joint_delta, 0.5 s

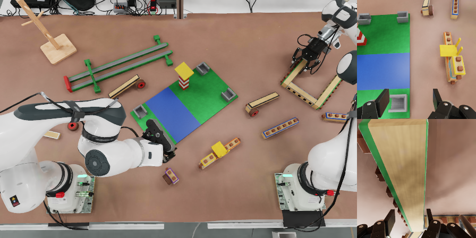R joints -20 61 2 -61 18 82 22, 576 -624 31, -51 49 -71, -69 -72 0, 54. L joints -64 -20 -11 -160 52 169 -69, 123 59 223, 34 -47 -82, -81 -58 0, 70. Camera -87 15 1036, 35 1 -94, -1 -100 -1

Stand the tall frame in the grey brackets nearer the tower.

R501511500507501496502494 L501500498500500500500501
